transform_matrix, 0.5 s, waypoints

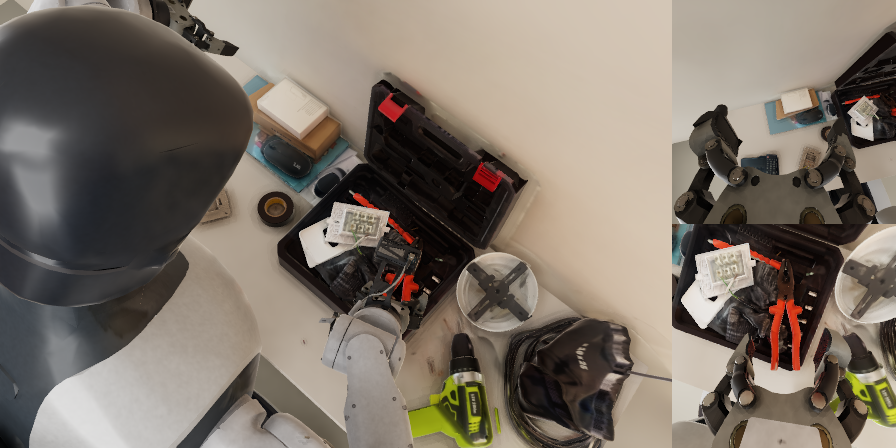R 361 -131 111, 63 22 -74, 33 -94 0, 86. L 457 361 337, 78 -18 -60, -24 -97 -2, 121. Camera -3 -321 1211, 33 29 -90, 67 -74 0
right matrix: 0.703 0.327 0.631 0.361 0.245 -0.945 0.217 -0.131 0.668 0.002 -0.744 0.111; gripper: 0.086
left matrix: 0.577 -0.242 0.780 0.457 -0.164 -0.970 -0.179 0.361 0.800 -0.025 -0.600 0.337; gripper: 0.121

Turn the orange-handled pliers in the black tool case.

right matrix: 0.728 0.328 0.602 0.362 0.261 -0.945 0.199 -0.131 0.634 0.012 -0.773 0.092; gripper: 0.074
